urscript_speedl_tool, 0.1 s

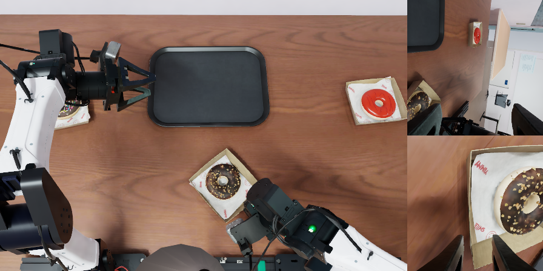R 118 824 139, -32 89 33, -57 -46 68, 24. L -116 641 364, 92 33 21, 32 -94 8, 54. Camera 890, 1 93 36, 100 -1 0

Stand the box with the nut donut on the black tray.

speedl(in_tool([-0.001, -0.004, 0.062, 0.22, -0.02, 0.00]), a=5) # right
rq_move(193) # right
speedl(in_tool([0.000, 0.032, -0.023, 0.10, -0.08, 0.26]), a=5) # left
rq_move(130) # left
